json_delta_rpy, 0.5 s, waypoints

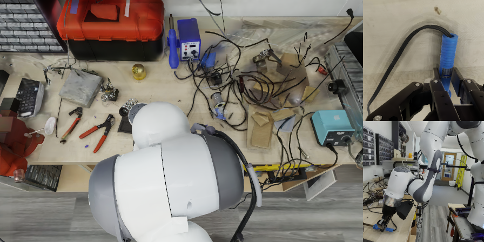R 575 130 19, 30 -4 -95, 11 99 -1, 21. Camera 151 28 936, 45 0 -89, 0 -100 0

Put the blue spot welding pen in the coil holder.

{"arm": {"position": {"x": -32.5, "y": 19.2, "z": 103.4}, "rotation": {"roll": 2.5, "pitch": 14.5, "yaw": -1.9}, "grip": 0.00}}
